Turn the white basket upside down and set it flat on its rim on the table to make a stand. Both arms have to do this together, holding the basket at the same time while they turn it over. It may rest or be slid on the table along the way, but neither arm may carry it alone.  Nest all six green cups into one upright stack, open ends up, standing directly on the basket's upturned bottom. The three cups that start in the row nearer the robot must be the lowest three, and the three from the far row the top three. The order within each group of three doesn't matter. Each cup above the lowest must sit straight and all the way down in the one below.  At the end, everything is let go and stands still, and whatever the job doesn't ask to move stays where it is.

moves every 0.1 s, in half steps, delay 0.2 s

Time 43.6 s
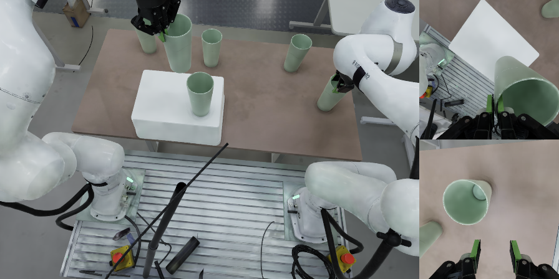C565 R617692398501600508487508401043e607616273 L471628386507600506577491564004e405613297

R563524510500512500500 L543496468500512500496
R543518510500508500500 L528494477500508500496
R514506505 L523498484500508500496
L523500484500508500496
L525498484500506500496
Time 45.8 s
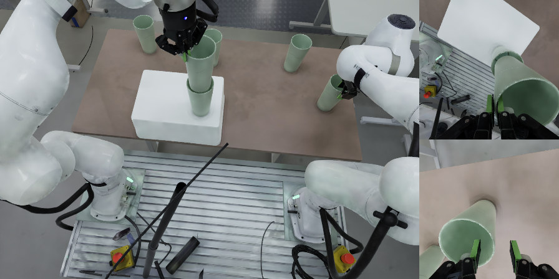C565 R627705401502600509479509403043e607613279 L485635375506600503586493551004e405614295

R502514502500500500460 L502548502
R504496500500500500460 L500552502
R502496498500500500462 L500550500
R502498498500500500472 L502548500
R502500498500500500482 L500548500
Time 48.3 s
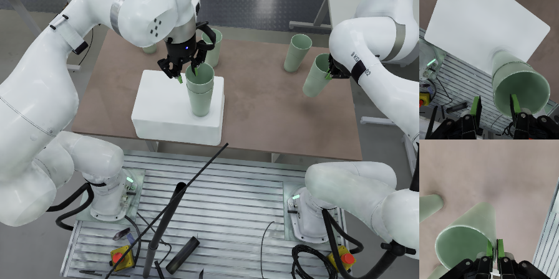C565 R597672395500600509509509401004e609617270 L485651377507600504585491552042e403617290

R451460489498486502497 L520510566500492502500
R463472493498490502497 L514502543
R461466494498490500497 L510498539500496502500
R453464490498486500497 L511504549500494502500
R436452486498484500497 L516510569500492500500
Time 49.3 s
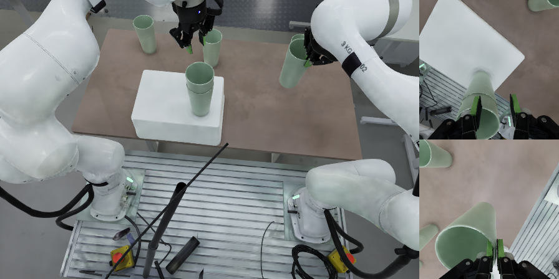C565 R572653389498600509532509406004e610615273 L491652402506600506578492562042e412610309

R463472493498490502497 L506522538500496502500
R453464490498486502497 L504528538502494502500
R438448486498484500497 L507546556500492500500
R463466489498490498497 L506534542
R463472491498490500497 L503526536502496502500
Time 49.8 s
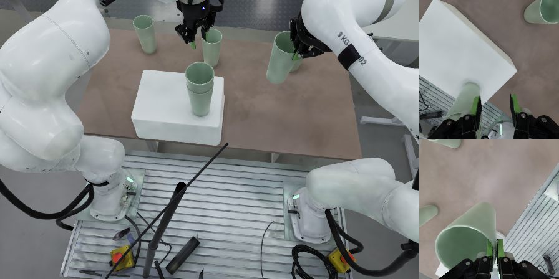C565 R560643387496600508543509410004e609613278 L493660415507600505574492567042e414609318

R453466490500488502497 L504528540502494502500
R438450486500484500497 L505544556500492500500
R463466489498490498497 L506534542
R465470493498490500497 L505526536502496502500
R455464492498488500497 L504528538502494502500
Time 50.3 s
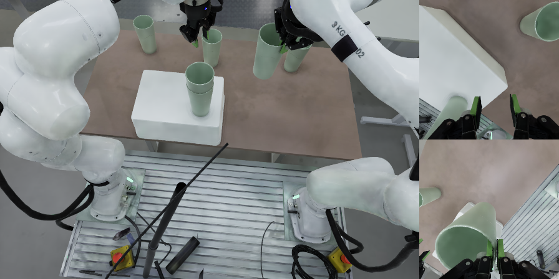C565 R549634384496600508552509415004e608611285 L494669426507600504570492571042e415608328

R438450484498484500497 L505546556500494500500
R461466490498490500497 L504534544
R463472493498490500497 L506526538502496502500
R453468488500486500497 L506528540502492502500
R434454484500484500497 L507548556500492500500
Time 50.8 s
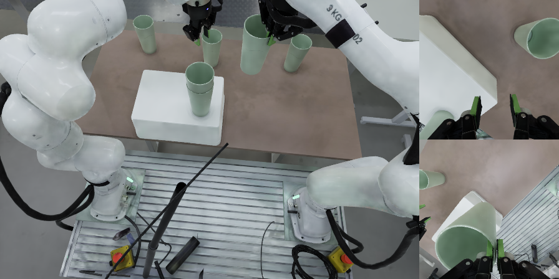C565 R539626383495600507561509421004e605609293 L494676436506600506567492574042e416609339

R465470491498492500497 L506532542
R467480493498490498497 L503524536502496502500
R453482490500484500497 L504526540502494502500
R434476484500482500497 L507548556500492500500
R440482485498484500497 L508552564500492500500
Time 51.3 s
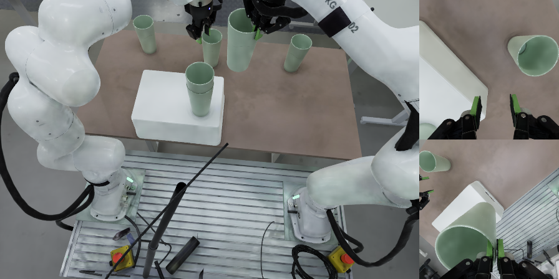C565 R526619380494600507570509429004e601608301 L495685446505600507562491578042e417612349

R445490489498484498497 L507540556502494502500
R447494489500486498497 L508532545502494502500
R463494491500490500497 L505526534
R471494493500492500497 L502512518
R473498492500492500497
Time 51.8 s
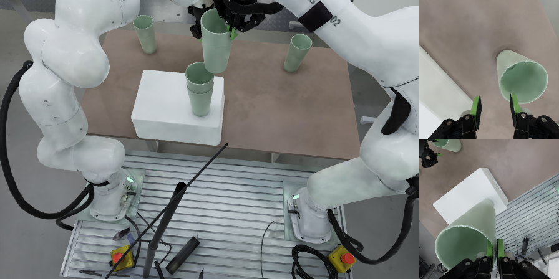C565 R512617377493600506579509439004e596608311 L497696460505600507557492582042e418616361

R469500491500490500497 L500496498
R477498494498494500497
R484496496500494500497
R484496496
R486498495500496500497
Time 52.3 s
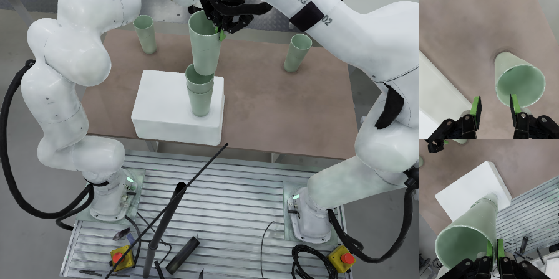C565 R506617376493600505582509444004e593609315 L497696460505600507557492581042e418617362

R486498495500496500497
R486498497498494500497
R490498497
R496496498
hold
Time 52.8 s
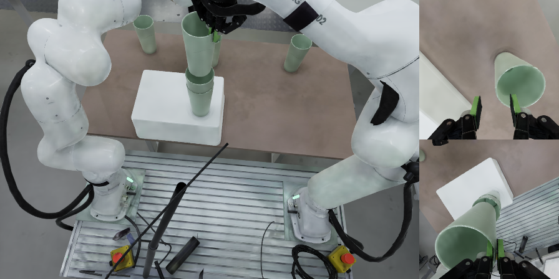C565 R502617375492600504584509447004e591609317 L497696460505600507557491581042e418617362

R500498496
hold
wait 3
R500520498500500498497 L500530502
R498542498498500496497 L502560504
R498538500 L504552504
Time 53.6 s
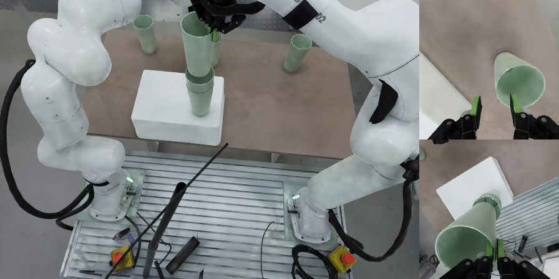C565 R502618375493600504584508447004e592609316 L497697460504600507557492581042e418617363

R500542502 L502534504
R504554500 L498524502
R502578498 L500524500500498500460
R498578500 L502514502500500498460
R500542502 L498496500500500500461
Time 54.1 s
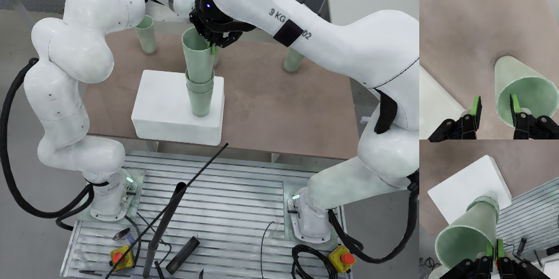C565 R502634375495600503584506447004e595608310 L498709461505600507557491582035e419619365

R502540502 L498496498500500500470
R502550500 L498500496500500500479
R502556500 L500500498500500500489
R500538500 L500502498
R500518500 L500480498
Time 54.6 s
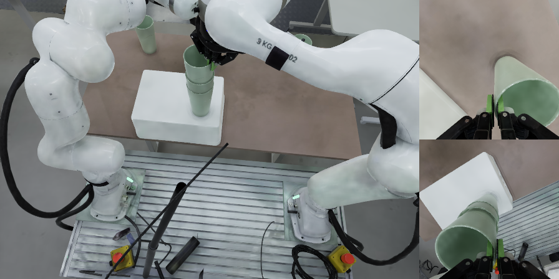C565 R502646375495600503584506447004e598608304 L498709461505600507557491582004e419619365

R500520500 L498460498
R500516500 L497434492
R502508498 L497426486
R502506498 L499446488
R502504498500498500539 L496452478498506500496
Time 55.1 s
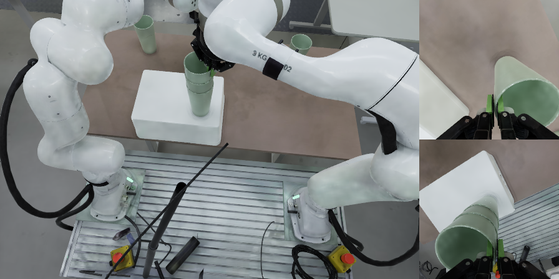C565 R502650375494600504584507447004e599608302 L498697460505600508557491582004e419617362

R500504500500498500539 L495452466498508498496
R500502500500500500535 L495450466
R502478500500500500526 L490442461500504500496
R504458500500500500516 L492442457500508500496
R517436508500506500507 L491426447500508500496
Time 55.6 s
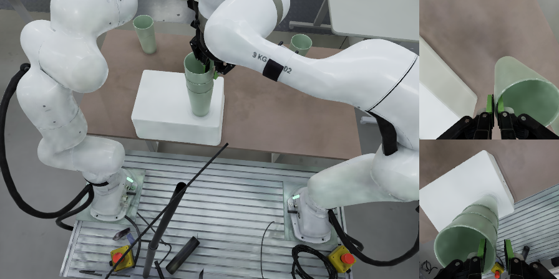C565 R502649375494600504585507447035e599608302 L497685454505600507560491579004e418614354

R526430522498512500500 L491422443500508500496
R538458539498516500500 L492440455498508498496
R545488550498520500500 L495452464498506498496
R547508554500524500500 L493456469498506500496
R547508550502522500500 L495450464
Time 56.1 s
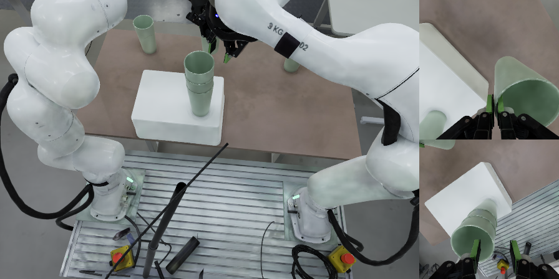C565 R510637382494600504578507437043e598608305 L495668442506600507565491575004e416610343

R550510545502520500500 L494448462500506500496
R548516546500518500500 L495452464500506498496
R548522544500516500500 L495454464498506498496
R548528540500514500500 L495452464
R550532538502514502500 L495450466498506500496
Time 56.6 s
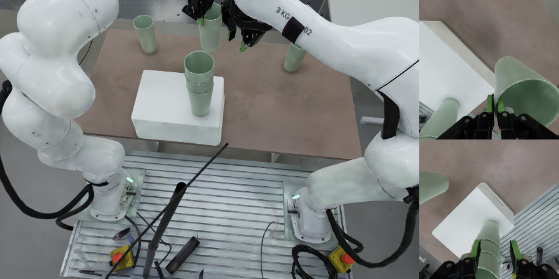C565 R522640395496600505565507424043e600608304 L494655434506600507569491572004e415609337

R550534538502512502500 L495452466500506500496
R550536536500510502500 L495452464500506500496
R548538536500510500500 L495452464
R528524521 L496470478498504500496
R528522519502506500500 L496472478
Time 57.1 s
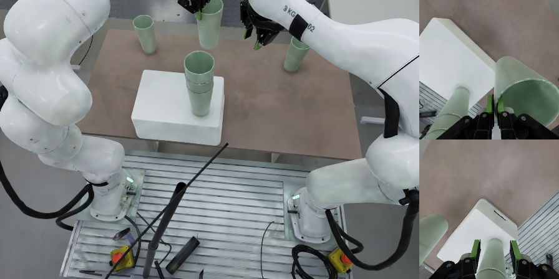C565 R535649405496600506555507417043e601608302 L492642425506600507572491569004e415608334

R539526527502510502500 L498466474498506498496
R554540539500512502500 L496448462500506498496
R530526523 L496466474
R526520520500506500500 L498474478498504500496
R537526527500510500500 L500468476498506500496
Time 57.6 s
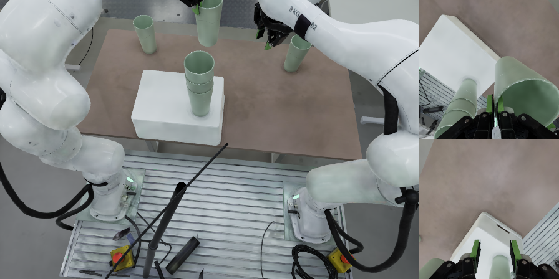C565 R545656412496600507549508413043e602608302 L491632419506600507574491567004e415608332

R554540541500512500500 L497448464500506500496
R528526525 L496466474
R526520522502504500500 L496472478500504500496
R539524527502508500500 L498466476
R556540539500512502500 L495448464498506500496
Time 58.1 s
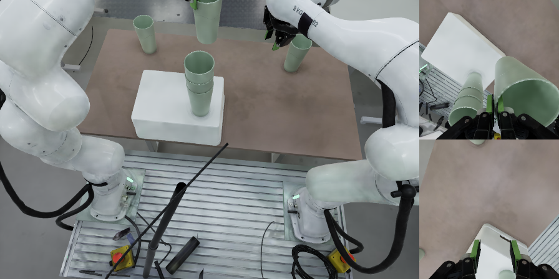C565 R554663419497600507541508409043e602608304 L490623413507600506577491564004e415608332

R530526525500506502500 L498468474
R524522522500506500500 L500476480498504500496
R535526527500510500500 L500470476500504500496
R554540541500512500500 L494450460500506500496
R533526527502506500500 L494468474
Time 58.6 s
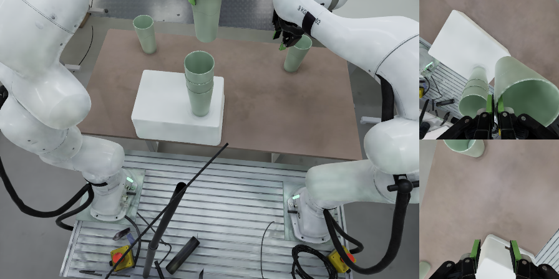C565 R564670425498600507534508406043e603607306 L490615407507600505579491561004e415608333

R526520522502506500500 L498482480500504500496
R536524525502510500500 L501484472
R556540539500512500500 L496468454500506500496
R533528527 L495478468
R524520522500506500500 L498490474
